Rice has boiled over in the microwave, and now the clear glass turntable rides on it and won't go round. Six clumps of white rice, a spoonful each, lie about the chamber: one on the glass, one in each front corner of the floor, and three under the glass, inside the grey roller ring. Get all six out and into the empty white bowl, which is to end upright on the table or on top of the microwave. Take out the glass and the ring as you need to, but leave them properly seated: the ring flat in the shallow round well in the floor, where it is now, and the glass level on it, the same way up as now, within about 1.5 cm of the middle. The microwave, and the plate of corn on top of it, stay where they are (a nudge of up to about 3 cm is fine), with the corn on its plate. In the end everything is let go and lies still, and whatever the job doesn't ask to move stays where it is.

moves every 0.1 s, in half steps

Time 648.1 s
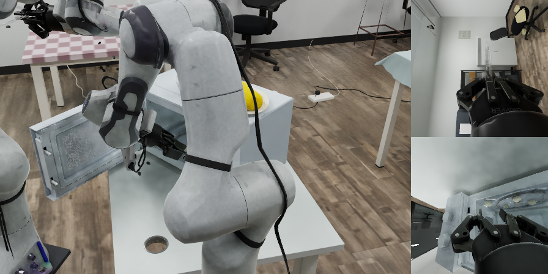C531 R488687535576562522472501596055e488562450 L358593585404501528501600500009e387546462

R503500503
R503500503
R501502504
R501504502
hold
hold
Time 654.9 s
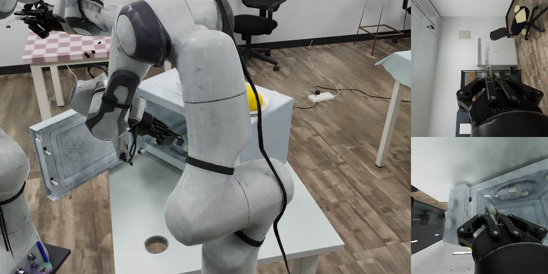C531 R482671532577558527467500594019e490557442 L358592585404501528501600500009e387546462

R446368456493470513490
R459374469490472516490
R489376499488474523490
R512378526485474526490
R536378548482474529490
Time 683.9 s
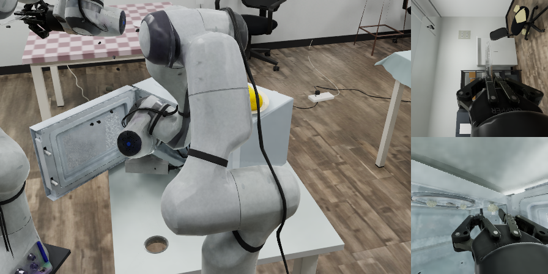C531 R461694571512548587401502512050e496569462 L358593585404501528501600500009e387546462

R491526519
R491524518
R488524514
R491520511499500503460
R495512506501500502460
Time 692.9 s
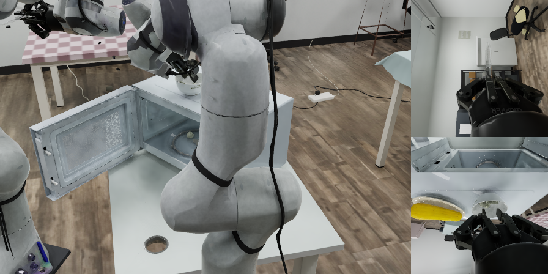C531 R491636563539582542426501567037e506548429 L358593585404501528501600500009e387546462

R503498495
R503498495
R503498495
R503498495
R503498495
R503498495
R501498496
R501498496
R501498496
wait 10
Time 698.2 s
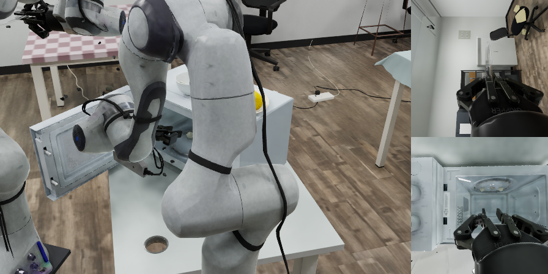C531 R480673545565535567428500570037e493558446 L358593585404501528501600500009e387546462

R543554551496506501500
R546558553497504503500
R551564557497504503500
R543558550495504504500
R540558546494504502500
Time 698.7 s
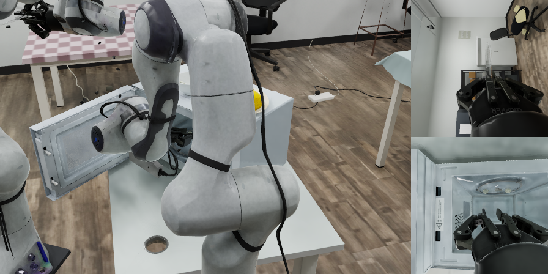C531 R491678551567535565430500572037e495561452 L358593585404501528501600500009e387546462

R533552544
R530550543
R527548540496502501500
R523544535
R518542532
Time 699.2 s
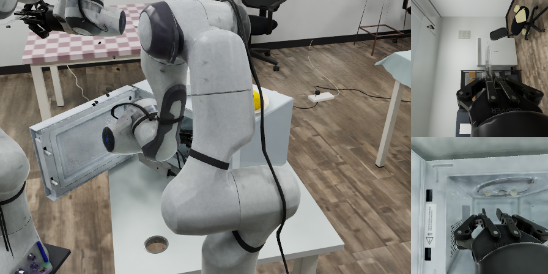C531 R497682556568536564431500572037e496564456 L358593585404501528501600500009e387546462

R513538529
R513536527499502503500
R513536527
R513536527
R512536526
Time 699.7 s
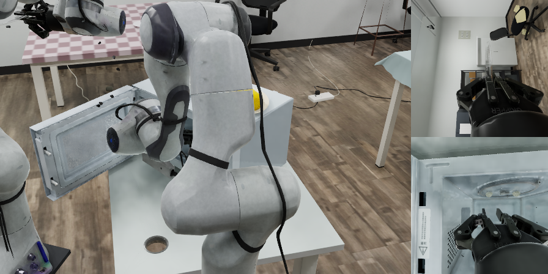C531 R499684558568536564432500573037e497565457 L358593585404501528501600500009e387546462

R509534522
R506532519
R502528518
R501526516
R501524516
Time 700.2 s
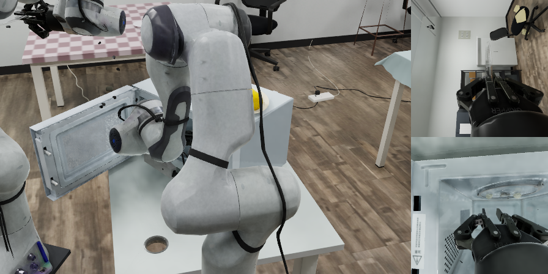C531 R500687559568536564432500573037e497566459 L358593585404501528501600500009e387546462

R500518513
R498510507
hold
R497496499
R499492496
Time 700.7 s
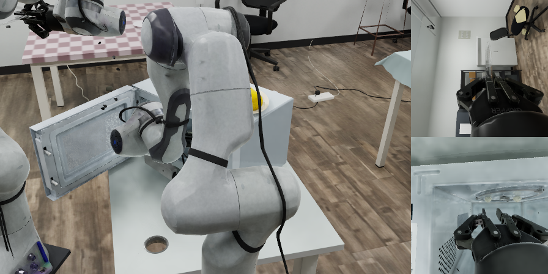C531 R500689561568537563432500573037e497568461 L358593585404501528501600500009e387546462

R499492496
R499492496
R499492496
R499492496
R499492496
R499492496
R501492496
R503494495
R503496495
R505498494
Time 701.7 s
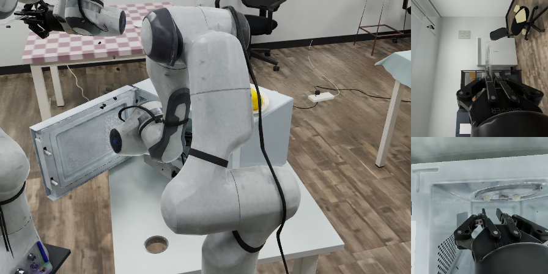C531 R500688561568537564432500573037e496568461 L358593585404501528501600500009e387546462

R504500492
R505500494
R503500497
hold
hold
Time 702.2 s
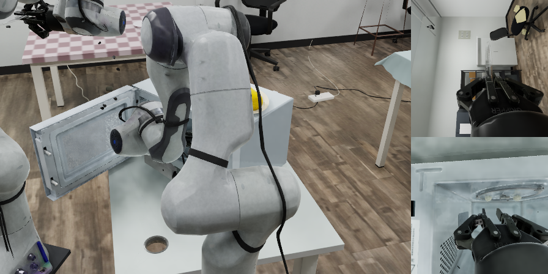C531 R500688561568537564432500573037e497568461 L358593585404501528501600500009e387546462

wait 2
R509508508499502498500
R517514516
R530526528501504497500
R533536540
R531544547503502497500
R523548545
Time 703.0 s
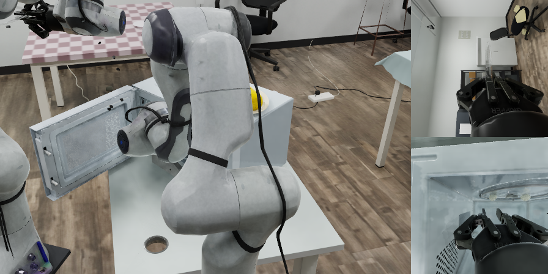C531 R506689563570534563433502574037e497569462 L358593585404501528501600500009e387546462

R515552541501502504500
R509552537498502507500
R506548534499502509500
R508544531497502509500
R508542531497502509500
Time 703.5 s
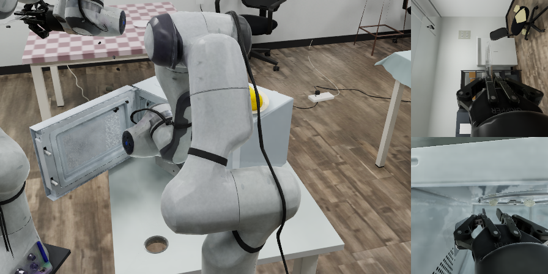C531 R508693565570536562433502574037e498572465 L358593585404501528501600500009e387546462

R506538527498502507500
R506538525496502508500
R503542524494500508500
R503540522494500508500
R503534522495500506500e521526527
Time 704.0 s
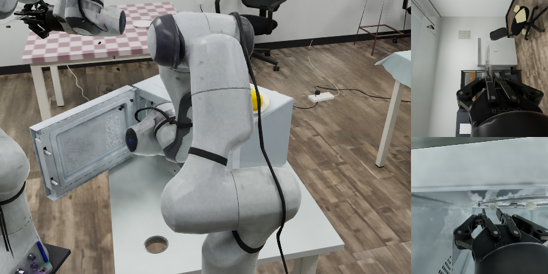C531 R509696567568541561433501574037e499572466 L358593585404501528501600500009e387546462

R502530520e518526526
R498528521
R496528520
R496526520
R497524518
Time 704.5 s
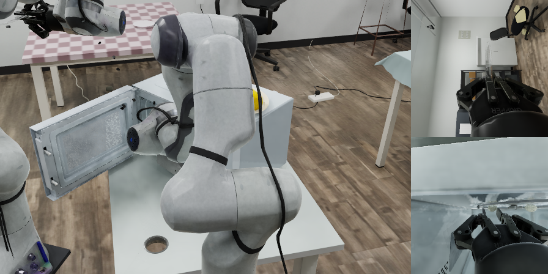C531 R509698568568542560433501574037e501574467 L358593585404501528501600500009e387546462

R500518513501502502463
R500508506500502500463
R501500502502502499465
R500500494500502500479
R501500491500500500481
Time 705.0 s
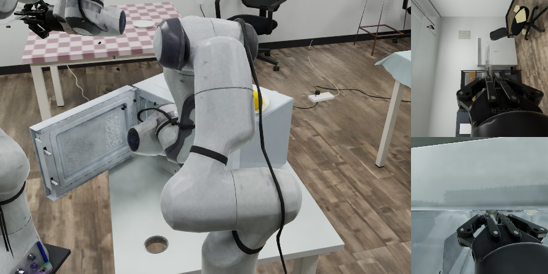C531 R509700570568542560433501574019e502576469 L358593585404501528501600500009e387546462

R501500491500500500481
R501500491500500500481
R501500491
R501500491
R501500491
R502500493
R500500494
R500500494
R500500494
R500500494
R500500494
R501500496
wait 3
R496492495503500497490
R493484492506500494490
R476464478511500488490
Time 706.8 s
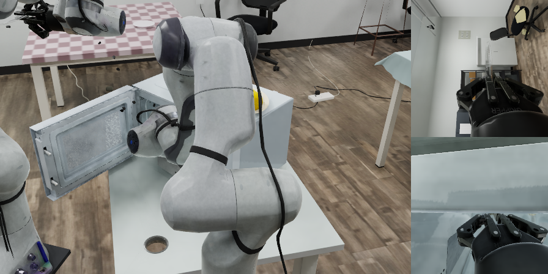C531 R510699568569541560434502575019e501576469 L358593585404501528501600500009e387546462

R457446469514500485490
R437432461513498490490
R427424456510498493490
R430420451506500498490
R455432462
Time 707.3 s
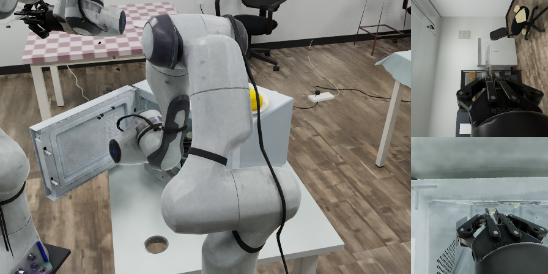C531 R498693561569534564431502573019e496572465 L358593585404501528501600500009e387546462

R456434461
R455438457499504503490
R443438451
R449442457496502501490
R444440455496502501490
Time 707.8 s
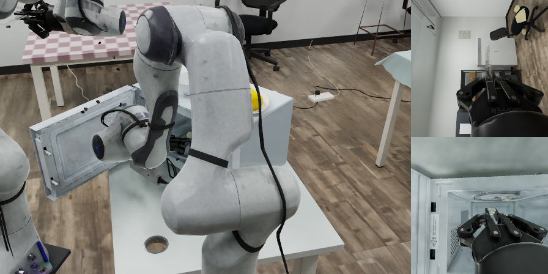C531 R489687553568536564431500573019e494567459 L358593585404501528501600500009e387546462

R441438453
R436436449496502501490
R447442458
R438428450495500504490
R430412444491500505490
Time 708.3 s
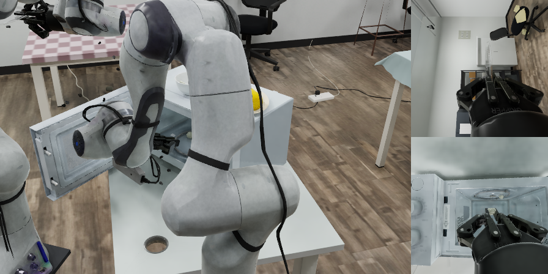C531 R479681545566539564431500572019e492562452 L358593585404501528501600500009e387546462

R437382453488496508490
R447356464487494512490
R472332484484490516490
R493318498483488518490
R505360503488490514490
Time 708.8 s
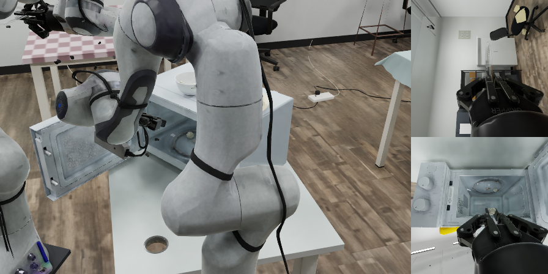C531 R469658539560550563427502569019e497551432 L358593585404501528501600500009e387546462

R510360505488490514490
R508362504484490516490
R505350511481488519490
R506330519481486521490
R521344540482490522490
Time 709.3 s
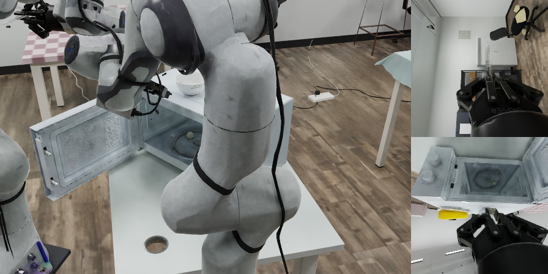C531 R473635540552561559424503564019e503546414 L358593585404501528501600500009e387546462

R532366557481492525490
R542416573480498523490
R547454584482500522490
R547480590482502522490
R524490576487502519490
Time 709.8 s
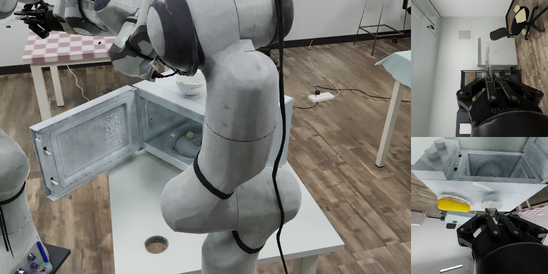C531 R486624548546573551424503565019e507545411 L358593585404501528501600500009e387546462

R521502579486502517490
R516510579486502517490
R519512580488500516490
R509502570492500515490
R502506560495498512490
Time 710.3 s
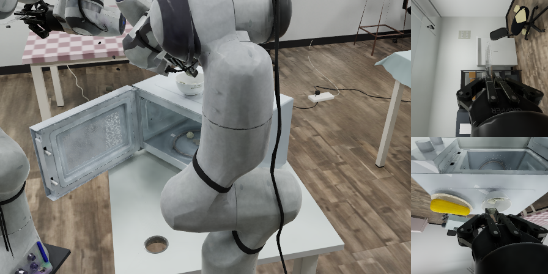C531 R493629556543579544426503568019e507546419 L358593585404501528501600500009e387546462

R492508549497498509490
R490508543499496509490
R490506541500496508490
R492502540500498508490
R493496538500498508490
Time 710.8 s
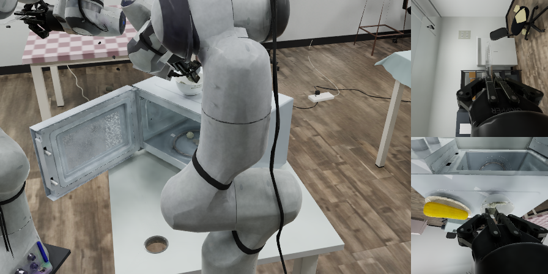C531 R494635558542581542426503567019e507547423 L358593585404501528501600500009e387546462

R492494536502498508490
R490494537502498508490
R490496535504498505490
R490496535504498505490
R489492533504498505518
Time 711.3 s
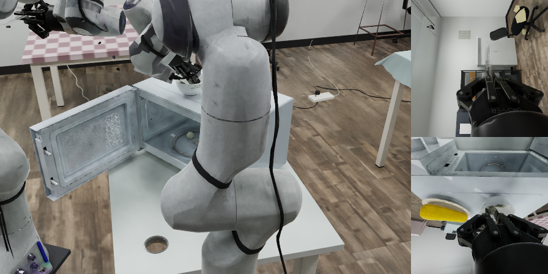C531 R494637558541581541426503567019e507547425 L358593585404501528501600500009e387546462

R491486532504498505518
R493484531506498505518
R493482531506498505510
R495482531506500505500
R494482529506500505500
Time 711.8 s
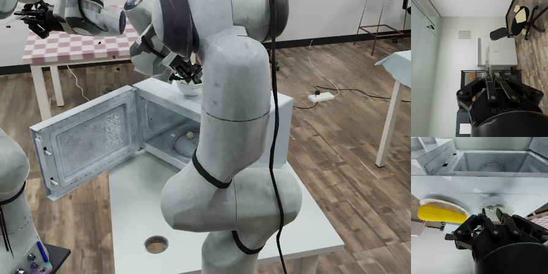C531 R494637559540581542426502567037e507547425 L358593585404501528501600500009e387546462

R494482527
R493486523
R495492516
R494498508
R497502503
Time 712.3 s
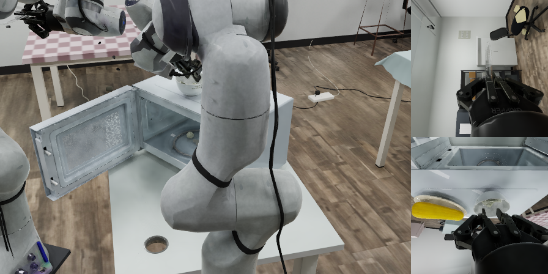C531 R493635563539581544426500567037e507548427 L358593585404501528501600500009e387546462

hold
R499500496
R498498494
R500498494
R500498494
R500498494
R500498494
R500498494
R500498494
R500498494
R500498494
R501498496
R501498496
R501498496
R501498496
R503498495
R503500495
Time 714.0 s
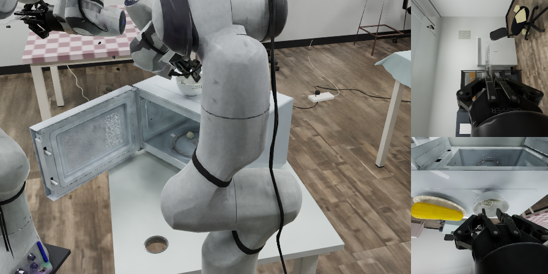C531 R493635563539581544426500567037e507548427 L358593585404501528501600500009e387546462

R503500495
R501502497
R501502497
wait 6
R498490501
R497480503
R492456502
R488434502
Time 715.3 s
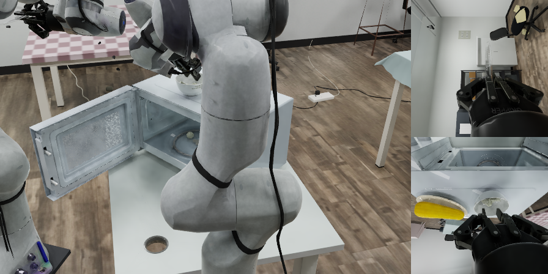C531 R492633562539581543426499567037e507547425 L358593585404501528501600500009e387546462

R469430489506500492500
R450438474510502486500
R432466458514504483500
R428486451519506479500
R431502448523506478500
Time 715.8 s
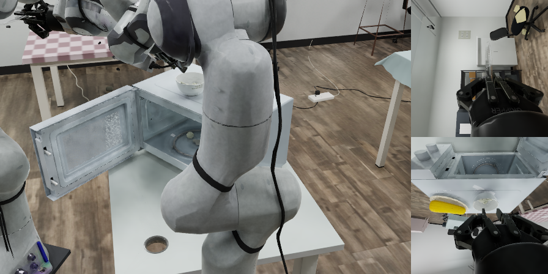C531 R481625554545576546427501569037e505546420 L358593585404501528501600500009e387546462

R458504465518504484500
R465516469518502484500
R468524470521502481500
R466530471521502481500
R463550474522498483500
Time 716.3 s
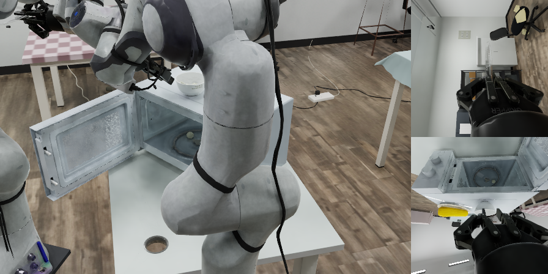C531 R473630545553568551429502570037e503546418 L358593585404501528501600500009e387546462

R466564485520496483500
R471578494519494486500
R473590502517494486500
R471596507517492486500
R469598510515492489500
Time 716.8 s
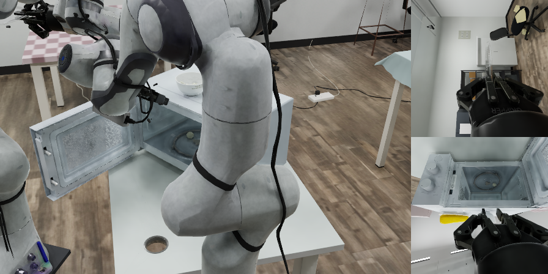C531 R470644539557558558427502569037e501547421 L358593585404501528501600500009e387546462

R471576513514492491500
R472576519514492491500
R474578525514492491500
R477582526514492491500
R484586543514492491500
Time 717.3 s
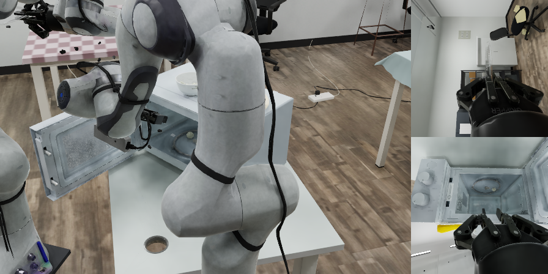C531 R469657539558552563426502567037e497550430 L358593585404501528501600500009e387546462

R494586561515494493500
R497578572513494496500
R504570587511496496500
R508564598510496497500
R510562606510498499500
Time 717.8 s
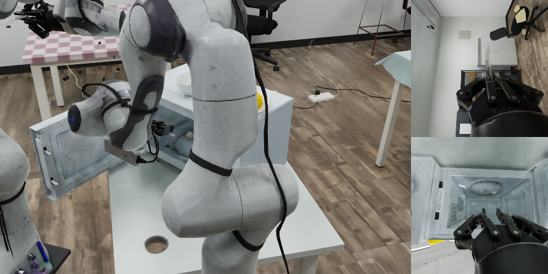C531 R473670548560545566425503566037e494556443 L358593585404501528501600500009e387546462

R503552589508498500500
R505554589508498500500
R508558592510496499500
R512562599510496499500
R510556585509498501500
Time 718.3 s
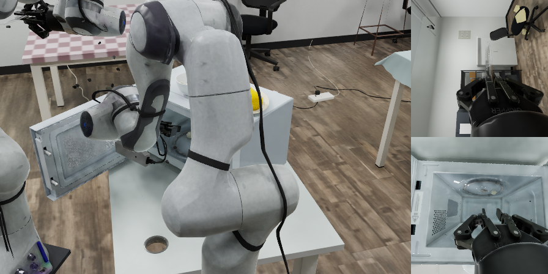C531 R477676559561542567425503566037e493562453 L358593585404501528501600500009e387546462

R507556582509498501500
R502552575509496501500
R501548571509496501500
R501544565507496502500
R499540559507496502500
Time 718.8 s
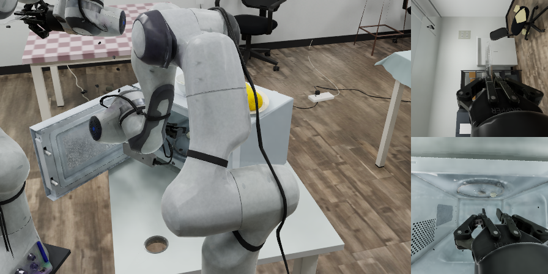C531 R482683568562539568426503567037e492569460 L358593585404501528501600500009e387546462

R498536553507496502500
R496534547507496502500
R495532544505496503500
R495532544505496503500
R495532544507496502500
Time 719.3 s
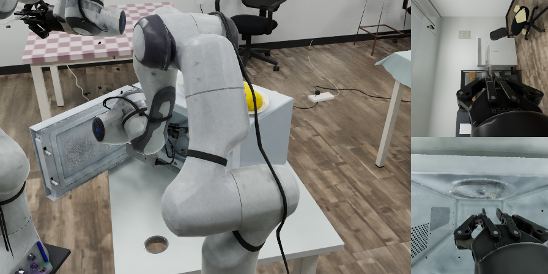C531 R483685572563538568426503567037e492572463 L358593585404501528501600500009e387546462

R497532543507496502500
R495530537505496503500
R493526531505496503500
R490524528505494503500
R489522526505494503500
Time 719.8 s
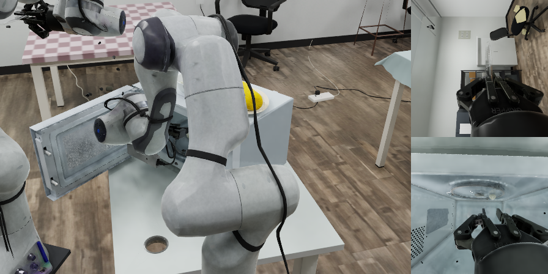C531 R483686574563538568426503567037e492574465 L358593585404501528501600500009e387546462

R491520526505494503500
R491522526505496503500
R492522521503496503500
R492518515
R492512509
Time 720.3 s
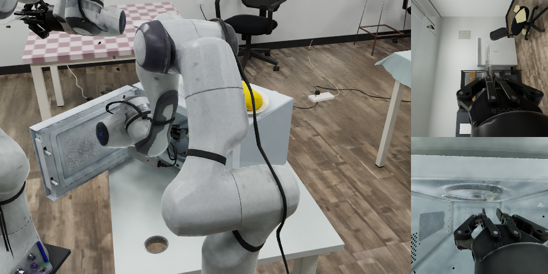C531 R483689577562537570425502566037e492576467 L358593585404501528501600500009e387546462

R495502504
R496496499
R499492496
R501494496
R503494495
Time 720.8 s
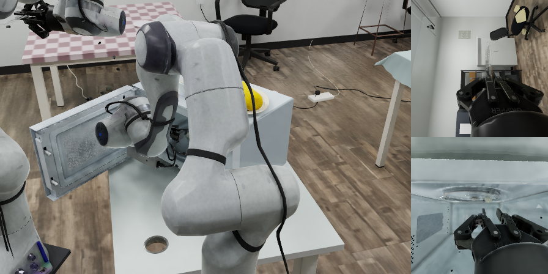C531 R482689577561537570424501566037e492577468 L358593585404501528501600500009e387546462

R503494495
R503494495
R503494495
R503494495
R503494495
R503496495
R503498495
R503500495
R503500495
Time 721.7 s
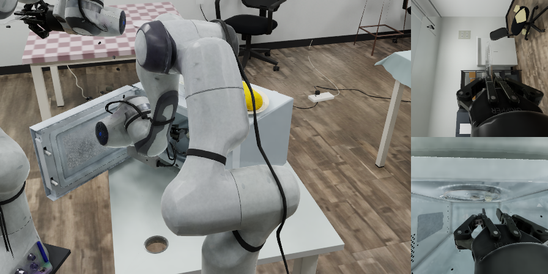C531 R482689577561537570424501565037e492576467 L358593585404501528501600500009e387546462

hold
hold
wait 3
R508506512
R517514520502500499500
R528524535503500497500
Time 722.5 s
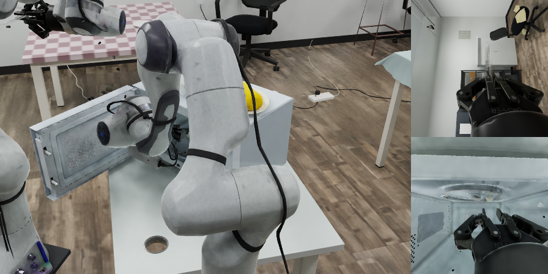C531 R483689577561537570424501565037e492576467 L358593585404501528501600500009e387546462

R533532544
R529540547506500498500
R519542547
R509544543503502503500
R502544539499502504500
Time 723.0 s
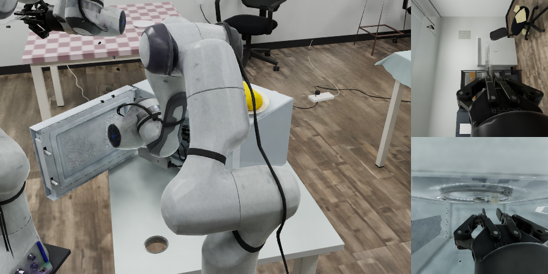C531 R490692581561536570424502565037e494578470 L358593585404501528501600500009e387546462

R499540536497500505500
R500536534497500505500
R501534531497500505500
R500528527
R498530528497500503500
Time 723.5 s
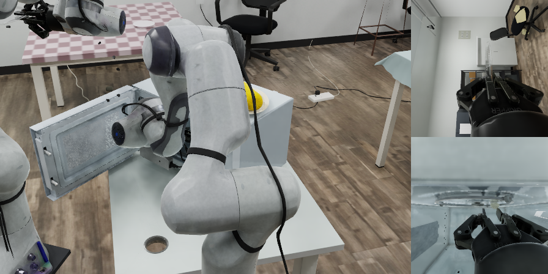C531 R491695583560540569424500565037e496580471 L358593585404501528501600500009e387546462

R496532526495500504500
R495532525494500502500
R496530522
R496530520
R495528518
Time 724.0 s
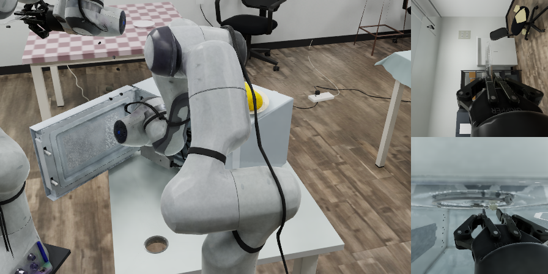C531 R491697585559542569424500565037e496581472 L358593585404501528501600500009e387546462

R495524516
R495520516
R495512512
R496506508500502500463
R498500501500502500463
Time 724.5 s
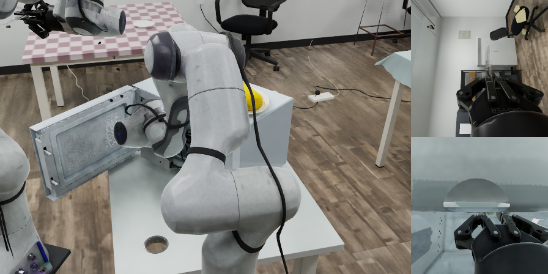C531 R491700587559542569424501565029e496585474 L358593585404501528501600500009e387546462

R499500496498502501464
R501500491498502501479
R501500491498502501480
R501500491498502501480
R501500491
R501500491
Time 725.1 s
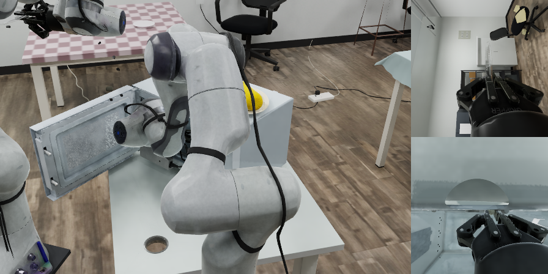C531 R491700588559542568424501565021e496585474 L358593585404501528501600500009e387546462

R502500493
R502500493
R502500493
R502500493
R502500493
R503500495
R503500495
R501500496
R501500496
R501500496
R501500496
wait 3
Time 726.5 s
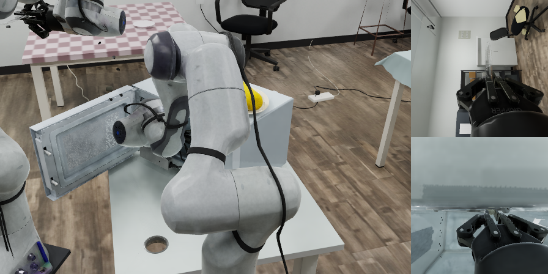C531 R491700587560543568425501566021e496584474 L358593585404501528501600500009e387546462

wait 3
R497492499506500498490
R494484495509500495490
R483466480514500491490
R470448465519498488490
R457436450520498490490
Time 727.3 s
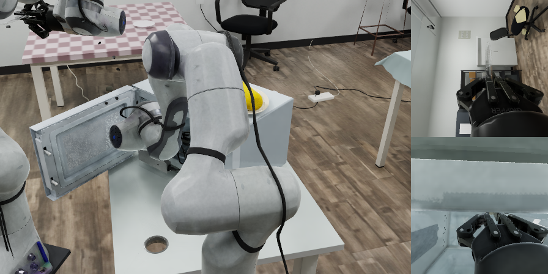C531 R489699582562539568425503566021e494583473 L358593585404501528501600500009e387546462

R448426441518498492490
R446420439515498495490
R451422436512498498490
R452424433511500501490
R454428433509500501490
